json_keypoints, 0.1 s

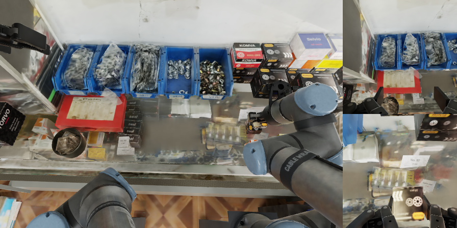R 396 -332 76, 30 0 -95, 0 -100 0, 51. L 376 321 432, 48 -3 -87, -4 -100 1, 88. Camera 58 -10 734, 48 2 -88, 3 -100 -1
{"right": {"points": [360.0, -331.5, 190.2, 395.8, -296.3, 75.6, 395.7, -367.0, 75.7]}, "left": {"points": [318.0, 324.7, 537.2, 374.1, 267.6, 432.8, 378.2, 375.1, 431.7]}}

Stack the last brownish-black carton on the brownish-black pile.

{"right": {"points": [359.8, -330.8, 173.3, 395.5, -313.1, 58.8, 395.5, -348.8, 58.8]}}
